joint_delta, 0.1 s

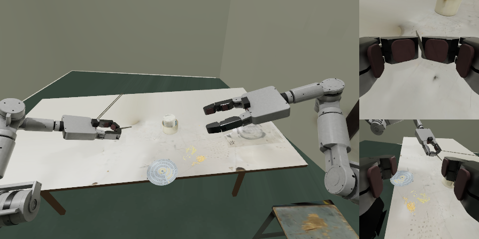R joints -41 78 107 -57 70 114 -82, 613 -111 226, 3 94 -34, 100 -3 0, 101. L joints -129 -76 84 -68 -62 82 62, 770 320 29, 47 -73 -50, -84 -54 -1, 4. Torso joints 169. Base. Camera 59 2 660, 79 0 -62, 0 -100 -1

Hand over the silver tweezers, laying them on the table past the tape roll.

L500500500500500500500543 B500500500
